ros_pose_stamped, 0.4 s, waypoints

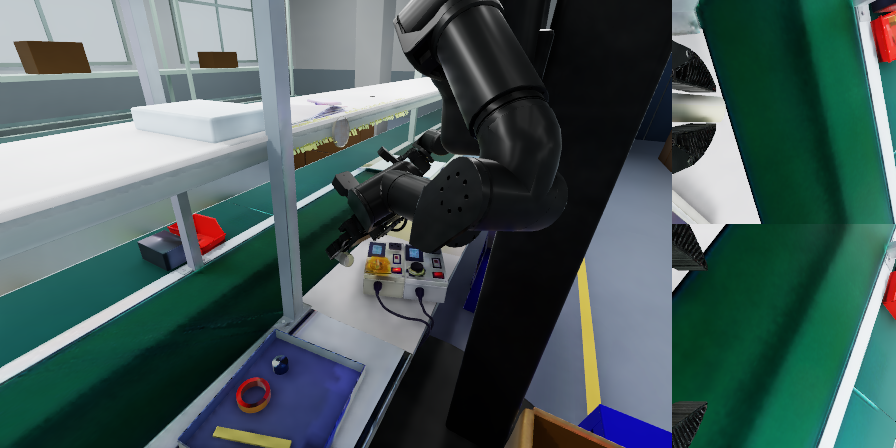R 332 -228 92, 59 37 -72, 53 -85 0, 105. L 237 153 127, 60 -18 -78, -28 -96 0, 28. Camera -151 784 595, 47 -76 -46, -85 -53 0
right_pose: {position: {x: 0.3319, y: -0.2278, z: 0.0924}, orientation: {x: -0.890, y: -0.258, z: -0.361, w: 0.105}}
right_gripper: {position: 0.1052}
left_pose: {position: {x: 0.2371, y: 0.1530, z: 0.1267}, orientation: {x: 0.935, y: -0.134, z: 0.325, w: 0.047}}
left_gripper: {position: 0.0279}

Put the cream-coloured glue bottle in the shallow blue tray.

right_pose: {position: {x: 0.3319, y: -0.2278, z: 0.0924}, orientation: {x: -0.890, y: -0.258, z: -0.360, w: 0.104}}
left_pose: {position: {x: 0.1809, y: 0.2825, z: 0.1302}, orientation: {x: 0.941, y: -0.088, z: 0.327, w: 0.033}}
left_gripper: {position: 0.0000}
